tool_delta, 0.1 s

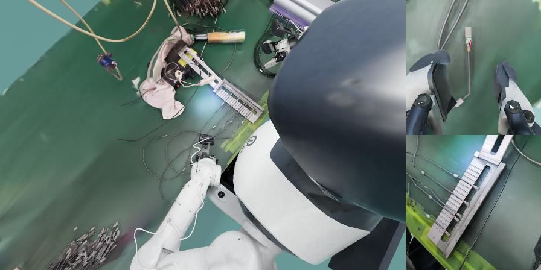R 258 716 466, -83 55 -13, 10 38 92, 120. L 18 889 47, 4 95 32, 99 0 -13, 38. Camera 940, -1 99 17, 100 1 0

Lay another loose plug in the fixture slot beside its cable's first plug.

R500500500500500500500 L486497512500500500478
